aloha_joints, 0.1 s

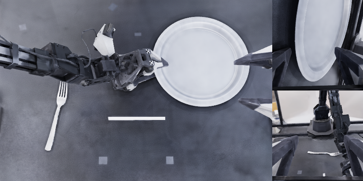R joints -2 -56 68 1 -16 2, 3 -178 316, 1 100 7, 100 0 -4, 61. L joints 12 26 29 -3 -26 -88, 128 -56 37, 22 -84 -50, 14 -48 87, 59. Camera -152 -6 785, 28 1 -96, 0 -100 -1
[0.203, 0.459, 0.513, -0.059, -0.449, -1.530, 0.98, -0.030, -0.982, 1.195, 0.010, -0.283, 0.035, 1.00]

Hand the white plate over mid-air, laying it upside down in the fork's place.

[0.207, 0.484, 0.457, -0.065, -0.408, -1.524, 1.00, -0.030, -0.982, 1.195, 0.010, -0.283, 0.035, 1.00]
